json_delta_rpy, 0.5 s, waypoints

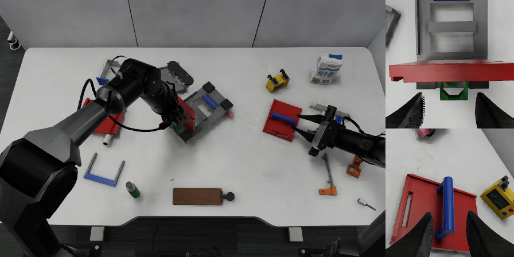R 379 -284 56, 57 70 -43, 79 -32 52, 31. L 366 79 138, 16 -21 -96, -76 -64 1, 46. Camera -14 16 840, 43 1 -90, 2 -100 0

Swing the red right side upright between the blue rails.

{"right": {"position": {"x": 22.0, "y": 29.5, "z": -17.2}, "rotation": {"roll": -0.1, "pitch": -0.2, "yaw": 0.3}, "grip": 0.30}, "left": {"position": {"x": 1.7, "y": -8.8, "z": -35.8}, "rotation": {"roll": 0.7, "pitch": 0.4, "yaw": 1.0}, "grip": 0.47}}
